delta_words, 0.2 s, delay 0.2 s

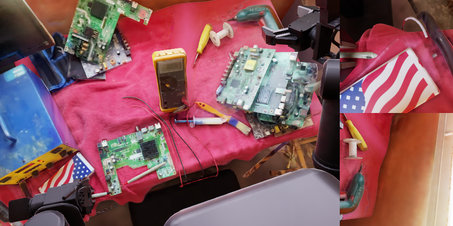R 277 598 410, -44 55 71, 85 0 52, 107. L -223 759 -39, 0 100 0, -19 0 98, 21. Camera 776, 0 97 26, 100 0 0

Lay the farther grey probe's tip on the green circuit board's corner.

L left 2 up 63 away 6 tipaway 0 open 24
